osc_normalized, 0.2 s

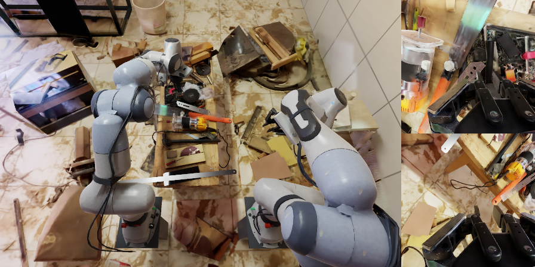R 338 -295 252, 17 44 -88, 65 62 44, 30. L 657 149 86, -19 0 -98, 94 30 -18, 24. Camera -164 11 1118, 48 0 -88, 0 -100 0

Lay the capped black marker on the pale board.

[0.000, 0.000, 0.000, 0.000, 0.000, 0.000, 0.31, 0.031, -0.014, -0.014, 0.001, 0.004, 0.002, 0.46]
